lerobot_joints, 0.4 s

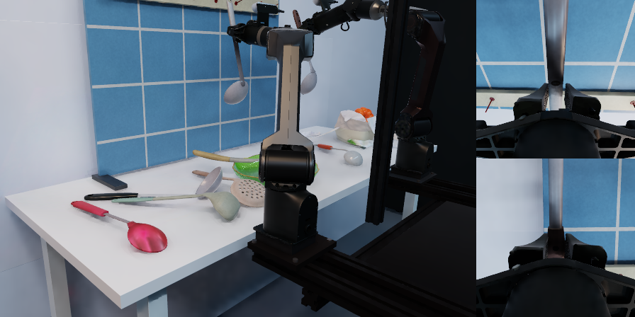R joints -16 86 -88 30 30 -30, 460 -369 425, 95 -1 -31, 2 100 1, 18. L joints -50 122 -118 -79 -47 82, 492 -63 417, 99 -8 14, 7 100 2, 24. Camera -402 839 358, 67 -69 -27, -72 -70 1
{"right_j1.pos": -15.7, "right_j2.pos": 86.2, "right_j3.pos": -88.3, "right_j4.pos": 29.8, "right_j5.pos": 30.0, "right_j6.pos": -30.0, "right_grip.pos": 18, "left_j1.pos": -49.9, "left_j2.pos": 122.3, "left_j3.pos": -118.0, "left_j4.pos": -79.0, "left_j5.pos": -47.0, "left_j6.pos": 82.1, "left_grip.pos": 24}

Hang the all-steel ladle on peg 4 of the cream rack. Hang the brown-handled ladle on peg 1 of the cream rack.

{"right_j1.pos": -15.7, "right_j2.pos": 86.2, "right_j3.pos": -88.3, "right_j4.pos": 29.8, "right_j5.pos": 30.0, "right_j6.pos": -30.0, "right_grip.pos": 0, "left_j1.pos": -48.6, "left_j2.pos": 121.9, "left_j3.pos": -120.2, "left_j4.pos": -78.3, "left_j5.pos": -45.2, "left_j6.pos": 82.1, "left_grip.pos": 0}
